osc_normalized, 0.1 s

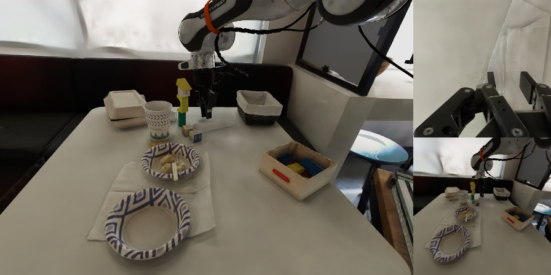R 685 -226 32, -21 13 -97, -83 51 25, 36. Camera 322 419 366, 42 -75 -51, -86 -51 6

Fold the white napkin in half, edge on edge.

[-0.032, 0.018, 0.118, -0.039, -0.065, 0.003, 0.20]
